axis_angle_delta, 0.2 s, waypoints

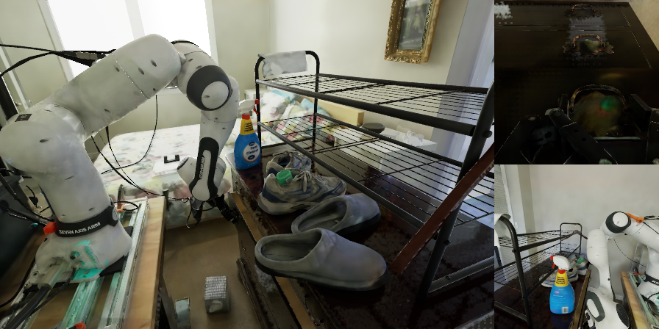R 383 318 -230, 47 4 -88, -8 100 1, 69. Camera 279 -564 427, 19 89 -42, 97 -24 -7

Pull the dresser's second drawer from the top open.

position: -6.1 -0.5 -0.1; rotation: -0.11 0.99 0.00 8.0; gripper: 3.0
